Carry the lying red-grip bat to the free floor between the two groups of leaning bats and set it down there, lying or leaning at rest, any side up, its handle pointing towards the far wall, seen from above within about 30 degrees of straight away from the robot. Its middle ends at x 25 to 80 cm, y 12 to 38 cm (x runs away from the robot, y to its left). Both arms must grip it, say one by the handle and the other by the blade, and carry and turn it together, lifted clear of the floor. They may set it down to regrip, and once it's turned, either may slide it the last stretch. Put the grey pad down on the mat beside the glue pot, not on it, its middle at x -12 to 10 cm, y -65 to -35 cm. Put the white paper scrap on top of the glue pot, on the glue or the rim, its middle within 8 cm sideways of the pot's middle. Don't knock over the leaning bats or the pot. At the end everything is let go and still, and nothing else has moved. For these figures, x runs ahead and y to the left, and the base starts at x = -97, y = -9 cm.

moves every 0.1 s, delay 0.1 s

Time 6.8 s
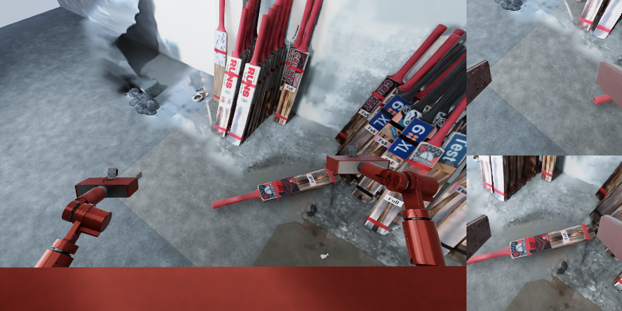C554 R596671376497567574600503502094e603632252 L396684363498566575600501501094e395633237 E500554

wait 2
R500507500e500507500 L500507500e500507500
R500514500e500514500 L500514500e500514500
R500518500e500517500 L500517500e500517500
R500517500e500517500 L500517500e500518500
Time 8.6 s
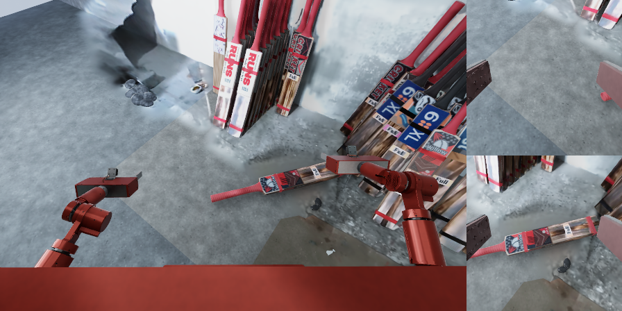C554 R596671375497567574600503502094e603631252 L396684363498566575600502501094e395633237 E500554

R500518500e500517500 L500517500e500517500
R500518500e500518500 L500517500e500518500
R500518500e500518500 L500518500e500518500
R500517500e500517500 L500517500e500517500
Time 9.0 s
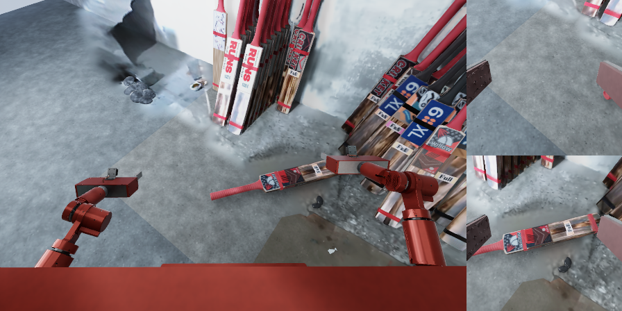C554 R596671375497567574600503502094e603631252 L396684363498566575600502501094e395633237 E500554

R500517500e500517500 L500517500e500517500
R500518500e500518500 L500517500e500518500
R500518500e500518500 L500517500e500518500
R500517500e500517500 L500518500e500517500
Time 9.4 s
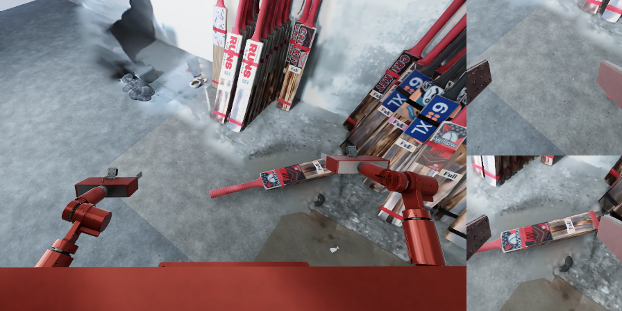C554 R596671375497567574600503502094e603631252 L396683363498566575600502501094e395633237 E500554

R500517500e500517500 L499518500e500517500
R500518500e500518500 L500517500e500518500
R500518500e500518500 L500517500e500518500
R500518500e500518500 L500518500e500517500
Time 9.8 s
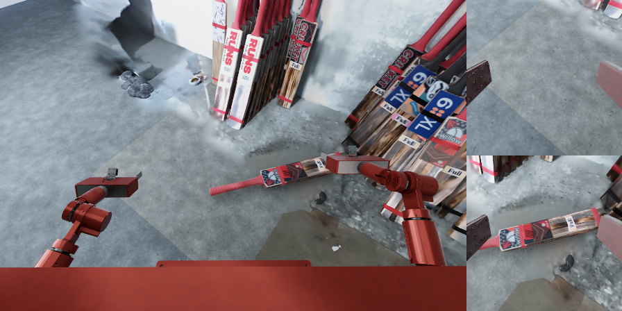C554 R596671375497567574600503502094e603631252 L396683363498566575600502501094e395633237 E500554

R500517500e500517500 L500518500e500517500
R500517500e500518500 L500517500e500518500
R500518500e500518500 L500517500e500518500
R500518500e500517500 L500518500e500517500
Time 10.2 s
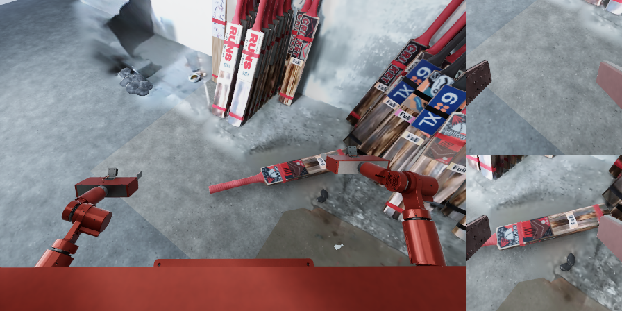C554 R596671375497567574600503502094e603631252 L396683363498566575600502501094e395633237 E500554

R500517500e500517500 L500518500e500517500
R500517500e500518500 L500517500e500518500
R500518500e500518500 L500517500e500518500
R500518500e500517500 L500518500e500517500
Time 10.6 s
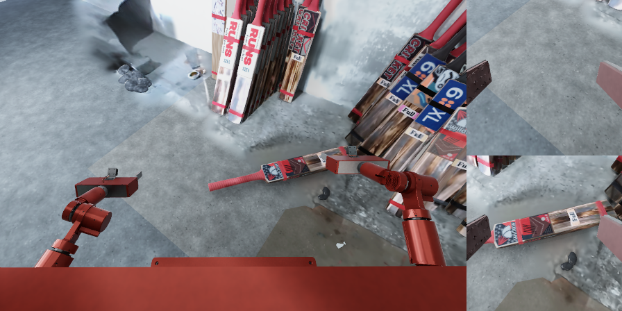C554 R596671375497567574600503502094e603631252 L396683363498566575600502501094e395633237 E500554

R500518500e500517500 L500518500e500517500
R500517500e500518500 L500517500e500518500
R500518500e500518500 L500517500e500518500
R500518500e500518500 L501517500e500517500
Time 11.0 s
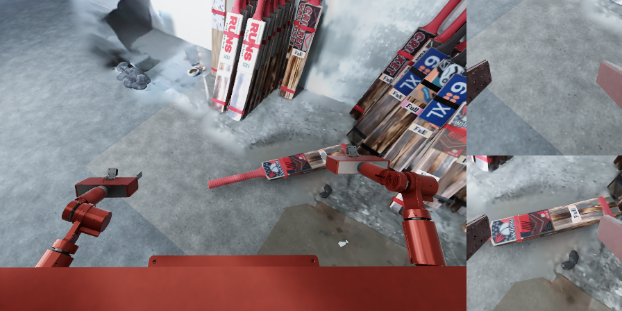C554 R596671375497567574600503502094e603631252 L396683363498566575600502501094e395633237 E500554

R500517500e500517500 L501518500e500517500
R500518500e500518500 L500518500e500517500
R500518500e500518500 L500517500e500518500
R500517500e500518500 L500517500e500518500
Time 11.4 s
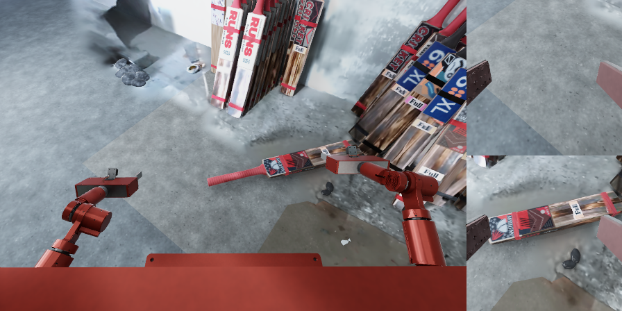C554 R596671375497567574600503502094e603631252 L396684363498566575600502501094e395633237 E500554

R500517500e500517500 L500518500e500517500
R500518500e500517500 L500518500e500517500
R500518500e500518500 L500517500e500518500
R500518500e500518500 L500518500e500518500
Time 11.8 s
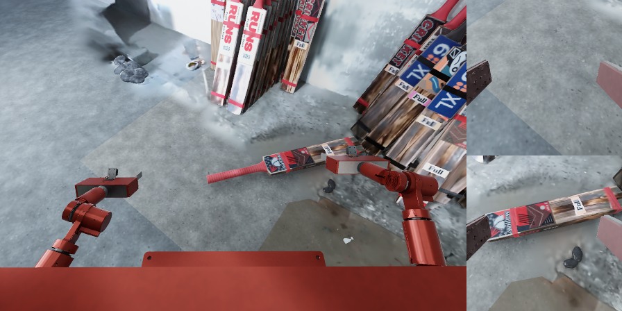C554 R596671375497567574600503502094e603631252 L396684363498566575600502501094e395633237 E500554

R500518499e500518500 L500518500e500517500
R500517500e500517500 L500517500e500517500
R500517500e500517500 L500517500e500517500
R500518500e500518500 L500517500e500518500
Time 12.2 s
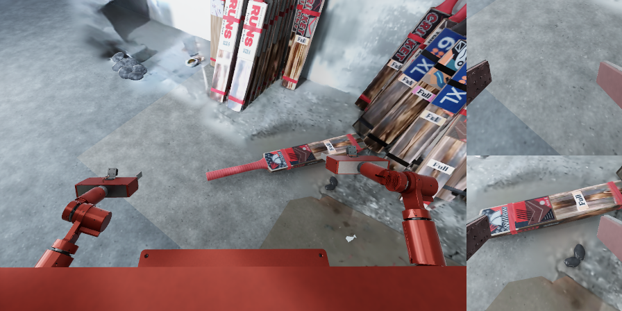C554 R596671375497567574600503502094e603631252 L396684363498566575600502501094e395633237 E500554

R500518500e500518500 L500518500e500518500
R500518500e500518500 L500518500e500517500
R500518500e500517500 L500517500e500517500
R500511500e500512500 L500511500e500512500
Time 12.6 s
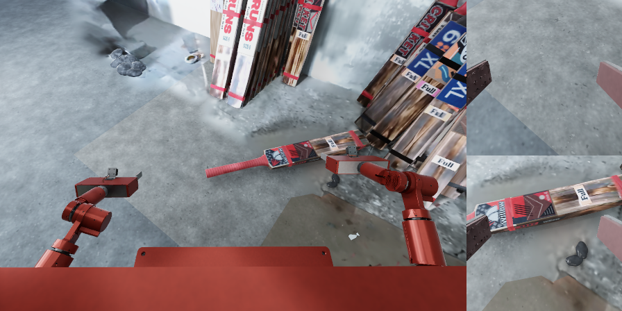C554 R596671375497567574600503502094e603631252 L396683363498566575600502501094e395633237 E500554

R500505500e500506500 L500506500e500506500
R500503500e500504500 L500503500e500504500
R500503500e500505500 L500502500e499505500
R500503500e500506500 L500502500e499506500
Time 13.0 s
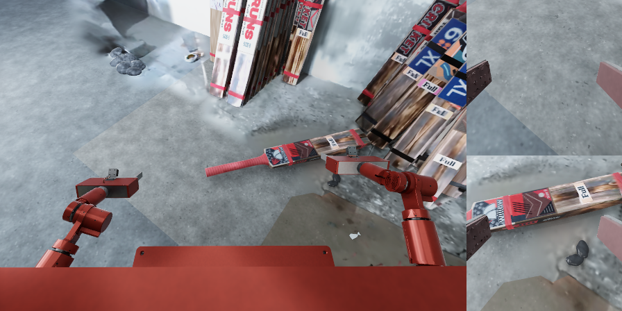C554 R596672376497567574600502502094e603631252 L397684363498566575600502501094e395633237 E500554

R500504500e500504500 L500503500e500504500
R500503500e500503500 L500503500e500503500
R500503500e501504500 L500503500e500504500
R500502500e501505500 L500503500e500505500
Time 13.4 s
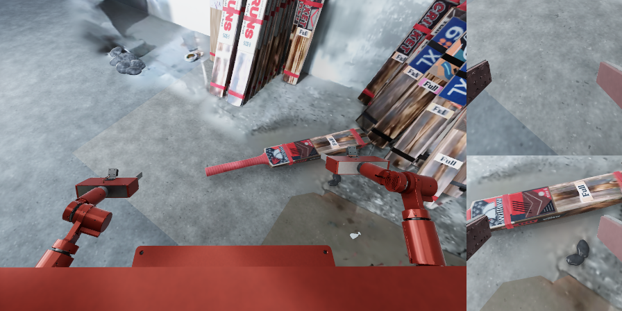C554 R596672376497567574600502501094e603632252 L397684363498566575600501501094e395633237 E500554

R500502500e500506500 L500503500e500506500
R500504500e500505500 L500503500e500504500
R500503499e500504500 L500502500e500503500
R500503500e500504500 L500503500e500504500
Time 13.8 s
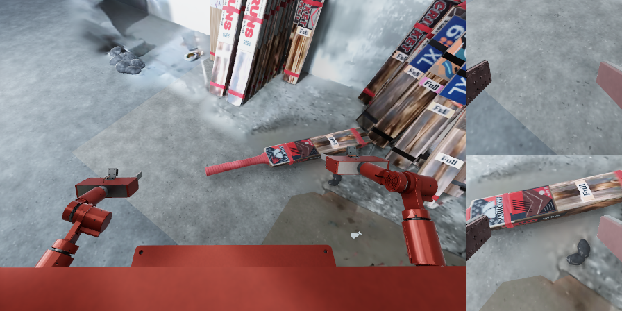C554 R596672375497567574600502502094e603631252 L397684363498566575600501501094e395633237 E500554

R499503500e500505501 L500503500e499505500
R500503500e500506500 L500502500e499506500
R500503500e500504500 L500502500e500504500
Re500502500 Le500502500
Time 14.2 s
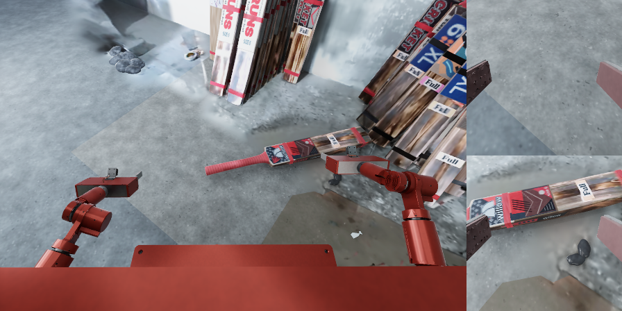C554 R596671376497567574600502502094e603631252 L397684363498566575600501501094e395633237 E500554

Re500502500 Le500502500
Re500502500 Le500502500
Re500502500 Le500502501
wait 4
R510502503498501500488 L500491506
R520503507497501500488 L500482512
R534505513496502499475 L500476515
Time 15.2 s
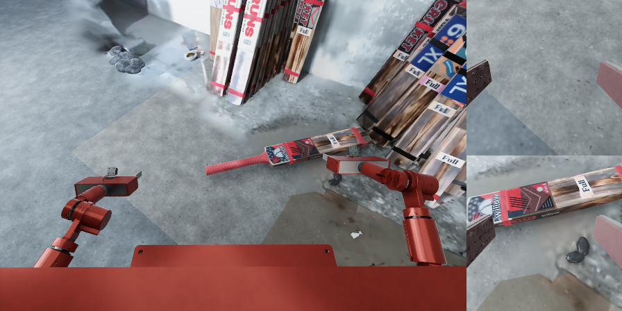C554 R599673376498569573600503501085e605630254 L396682364498566575600502502094e394633238 E500554

R544507516493504499478 L500474516
R546506517493504499493 L500473517
R544506516494503499500 L500472517
R532505512496502499500 L500472517
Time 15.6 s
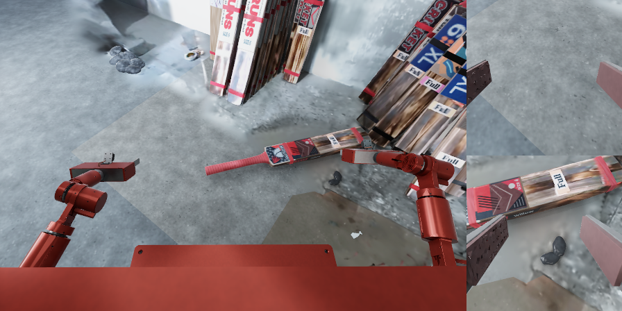C554 R619676383502576565600501496063e612626265 L396669372498566575600501502094e392632248 E500554

R521502508497502500500 L500473517
R510501504 L500477515
R502499502 L500480512
L500489506
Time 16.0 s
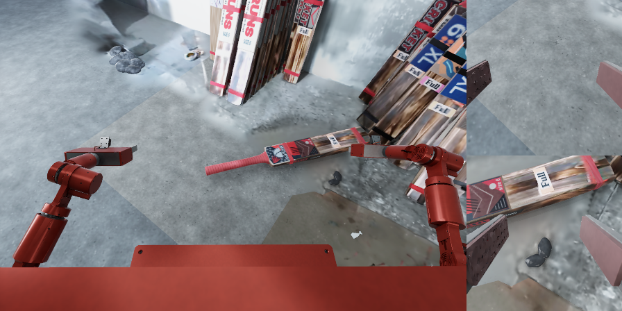C554 R624677386503578563600501494063e615623270 L396659377498566575600501502094e391630255 E500554

L500497502
hold
hold
R500508500e500508499 L500508500e500507500
R500515500e500515499 L500515500e500514500
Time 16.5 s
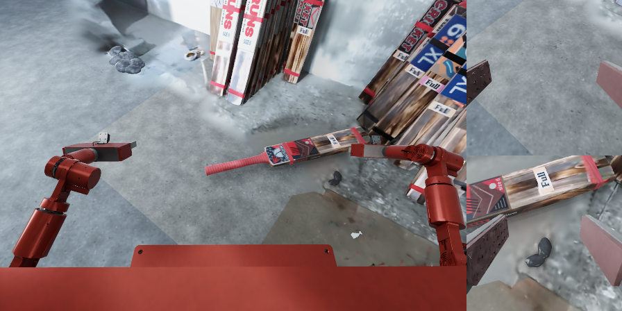C554 R624677386503578563600501494063e615623270 L396657379498566575600501502094e391630257 E500554

R500517500e500518499 L500517500e500518500
R500517500e500518499 L500517500e500517500
R500518500e500518499 L500518500e500517500
R500518500e500518499 L500518500e500517500
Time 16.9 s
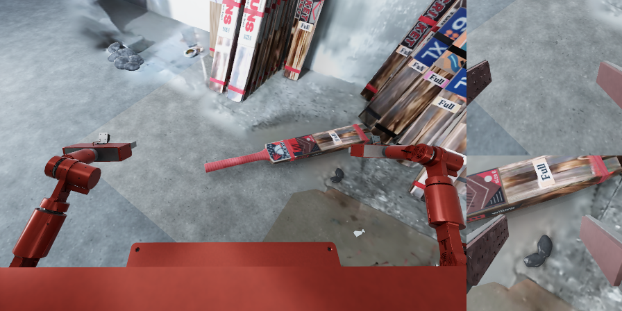C554 R624677386503578563600501494063e615623270 L396657379498566575600501502094e391629257 E500554

R500518500e500518499 L500517500e500517500
R500517500e500518499 L500517500e500517500
R500517500e500518499 L500518500e500517500
R500518500e500518499 L500518500e500517500
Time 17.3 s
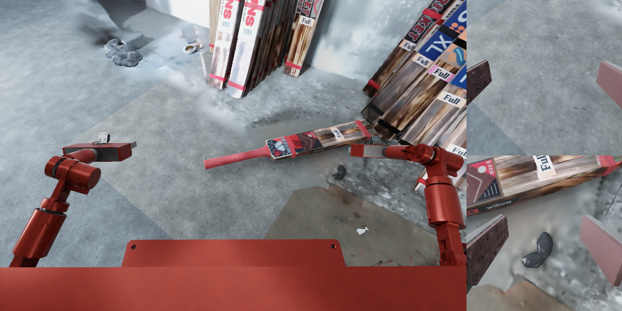C554 R624677386503578563600501494063e615623270 L396657379498566575600501501094e391629257 E500554

R500518500e500518499 L500517500e500517500
R500517500e500518499 L500517500e501517500
R500517500e500518499 L500517501e501517500
R500517500e500518499 L500517501e500517500
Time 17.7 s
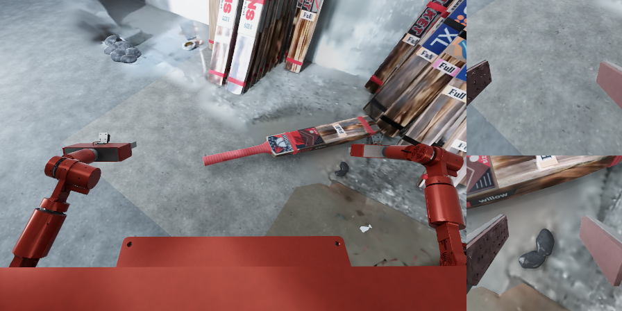C554 R624677386503578563600501494063e615623270 L396657379498566575600501501094e391629257 E500554

R500518500e500518499 L500518500e500518500
R500518500e500518499 L500518500e500518500
R500518500e500518499 L500517500e500517500
R500517500e500518499 L500517500e500517500
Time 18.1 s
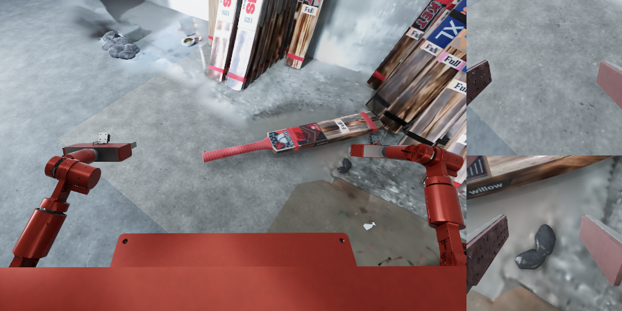C554 R624677386503578563600501494063e615623270 L396657378498566575600502501094e391629257 E500554

R500517500e500518499 L500518500e500517500
R500512500e500512499 L500512500e500511500
R500505500e500506499 L500505500e500505500
R500503500e500504499 L500502500e500503501
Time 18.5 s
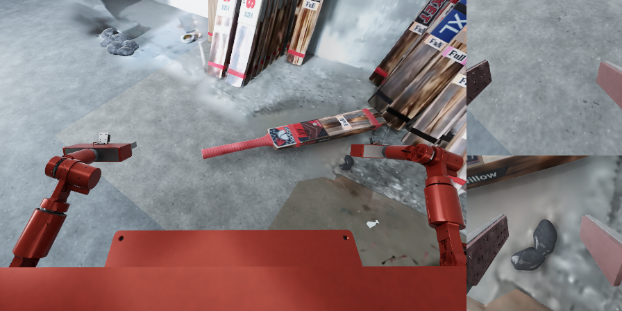C554 R624677386503578562600501494063e615623270 L396657378498566575600502501094e391630257 E500554

R500503500e500505499 L500503500e500504501
R500503500e500506499 L500503500e500505501
R500503500e500504499 L500503500e500504501
R500502501e500503499 L500503500e500503500
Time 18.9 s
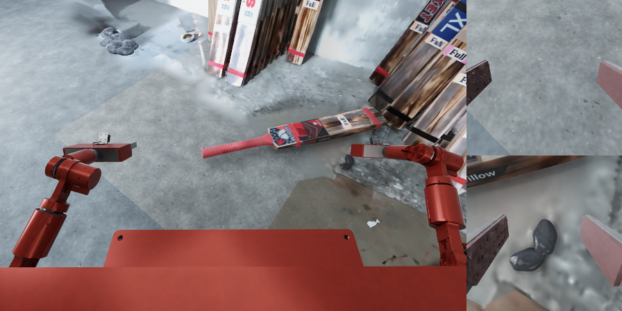C554 R624677386503578563600501494063e615623270 L396657378498566575600502501094e391630257 E500554

R500503500e500504499 L500503501e500504501
R500503500e500506499 L500503500e500505501
R500502500e501506499 L500502500e499506501
R500503500e500505499 L500503500e499504501
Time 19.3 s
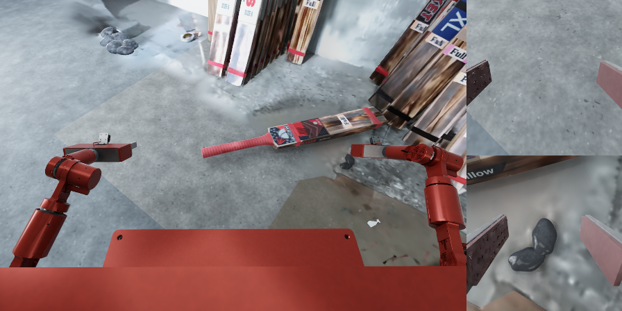C554 R624677386503578563600500494063e615622270 L396658378498566575600502501094e391629257 E500554

R500503500e500503499 L499502500e500503500
R500503500e500504499 L500503500e500504500
R500502500e500505499 L500503500e500504501
Re501505500 Le500504501
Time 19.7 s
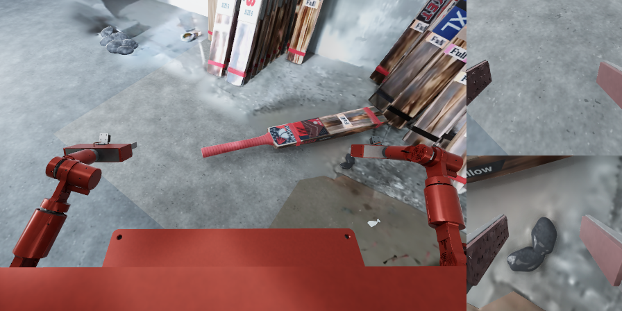C554 R625677386503578563600500494063e615622270 L397658378498566575600501501094e391629257 E500554

Re500503499 Le500502501
Re500501499 Le500500501
Re500501499 Le500500501
Re500501499 Le500500501
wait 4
R501511504
R502522508501501499500
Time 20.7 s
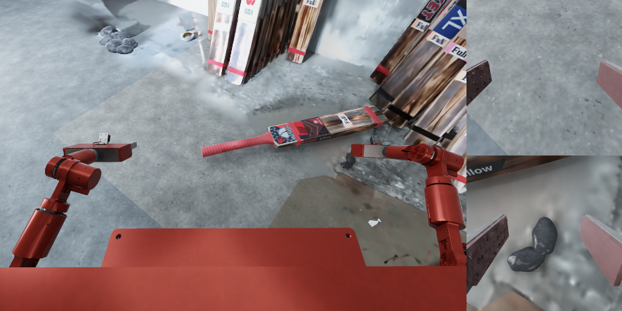C554 R625679386504578563600501494063e614622271 L397658378498566575600501501094e391629257 E500554

R502524508
R501523507
R501520504
R500517502
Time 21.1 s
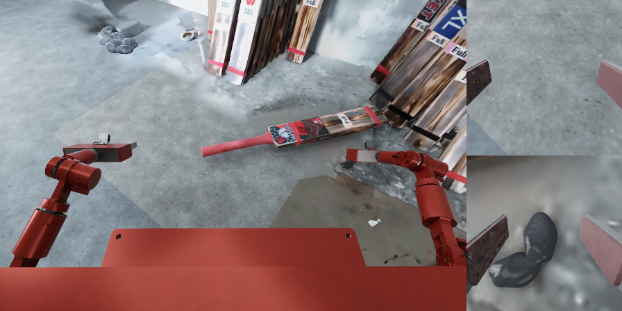C554 R626688389505578563600500493063e613622273 L397657378498566575600501501094e391629257 E500554

R499515502
R500514501
R500508500
R500502500
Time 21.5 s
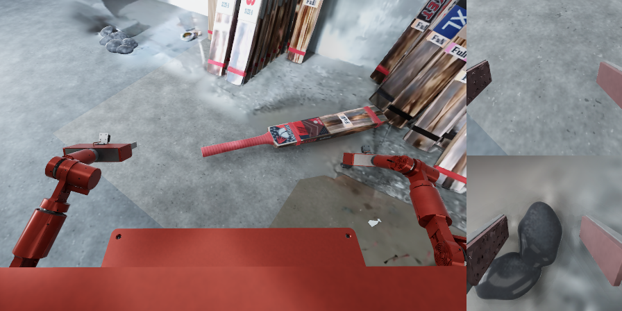C554 R626694389505578563600500493063e613621274 L397657378498566575600501501094e391629257 E500554

hold
hold
R500501500500500500460
R500501500500500500460
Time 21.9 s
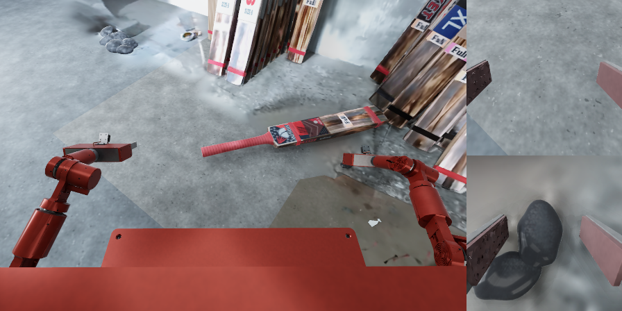C554 R626694389505578563600500493046e613621274 L397657378498566575600501501094e391629257 E500554

R500500500500500500460
R499500500500500500470
R500501500500500500471
R500501500500500500471
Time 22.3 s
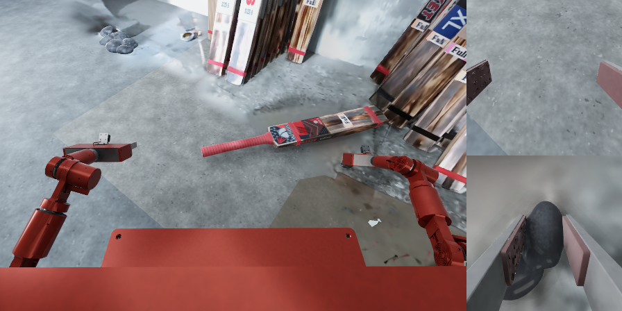C554 R626694389505578563600500493030e613621274 L397657378498566575600501501094e391629257 E500554

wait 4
R501488498
R503476496
R510478484499497500490
R517482473499494500490
R525491461499492500490
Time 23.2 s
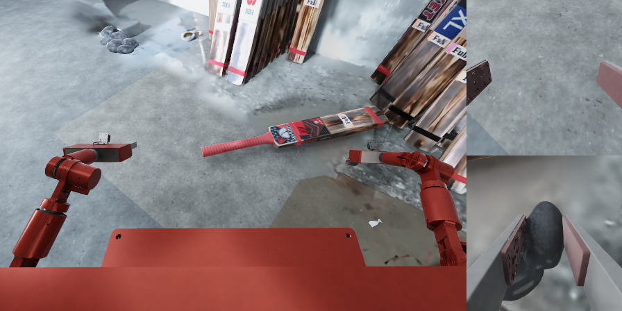C554 R628685385502577563600500496030e617622269 L397657378498566575600501501094e391629257 E500554

R531498453499490500490
R534501450498490500490
R533501450498491500490
R533500450499491500490
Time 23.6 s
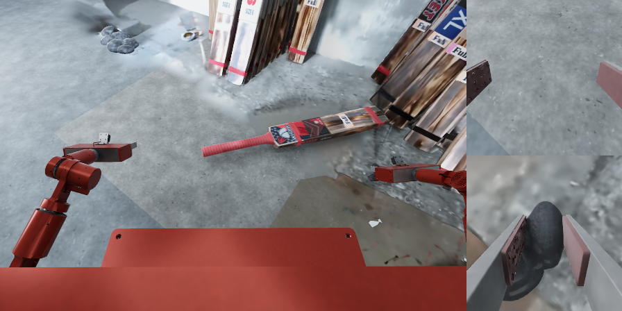C554 R642683363492579561599500513030e631623251 L397657378498566575600501501094e391629257 E500554

R533500449499490500490
R532501449499490500490
R532500450500490500490
R532500450500490500490
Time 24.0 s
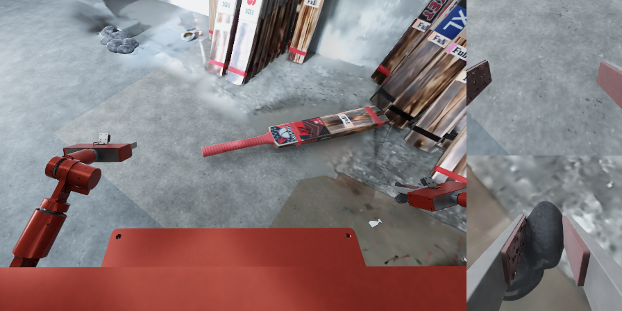C554 R656683341483579559596499530030e642618236 L397657378498566575600501501094e391629257 E500554

R532500450500491501490
R529501455500490501490
R526502460500490501490
R519512472500495500490
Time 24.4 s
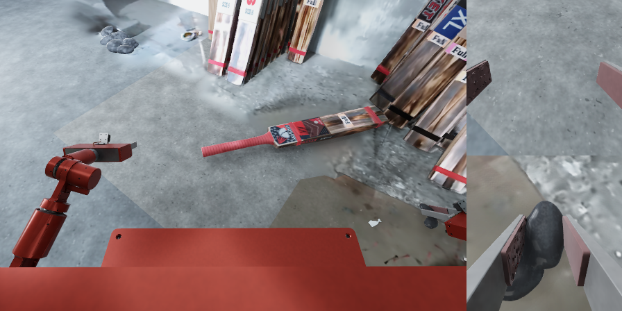C554 R668683324474579556590499543030e648613228 L397657378498566575600501501094e391629257 E500554

R512524483
R504523492
R500518498
R500509501
